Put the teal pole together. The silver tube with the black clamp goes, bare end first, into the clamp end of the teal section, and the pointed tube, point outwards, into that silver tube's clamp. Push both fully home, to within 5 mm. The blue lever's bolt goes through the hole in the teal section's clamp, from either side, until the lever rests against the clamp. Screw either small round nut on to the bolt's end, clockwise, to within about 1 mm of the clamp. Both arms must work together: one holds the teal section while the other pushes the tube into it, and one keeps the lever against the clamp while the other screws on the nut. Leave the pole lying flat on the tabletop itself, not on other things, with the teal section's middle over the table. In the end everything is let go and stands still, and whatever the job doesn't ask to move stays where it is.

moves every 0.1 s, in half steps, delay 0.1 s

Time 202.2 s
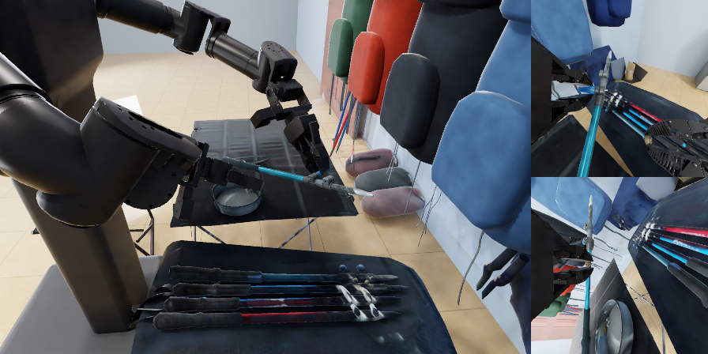C534 R498617415581551530447539575013e454546321 L536610418539564434458576550018e447541498

R538492476500482471490
R539492474498482471490
R538492476498480471490
R539492474498480471490
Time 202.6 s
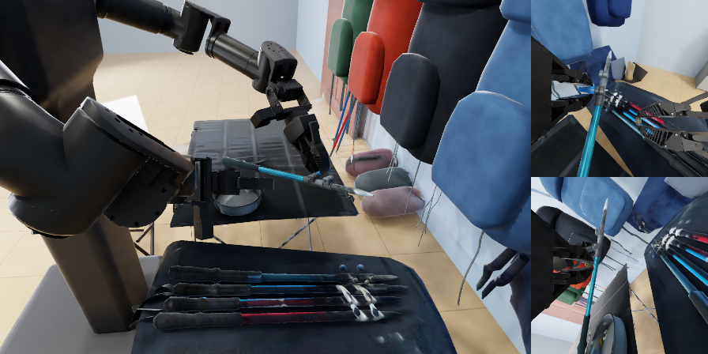C534 R505614412584532544446550568013e452544316 L536610418539564434458576550018e447541498

R539492474498482471490
R539490474498482471490
R540490472498482471490
R542494478498484472490
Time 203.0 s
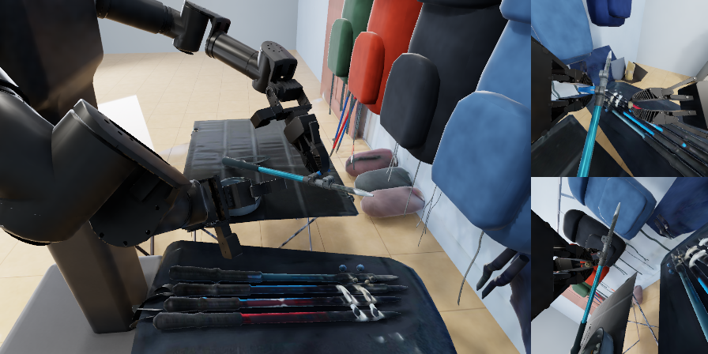C534 R511612409582515555448561561013e451543313 L536610418539564434458576550018e447541498

R538496485496488476490
R525498494496490485490
R521498499496494489490
R519498502496496489490
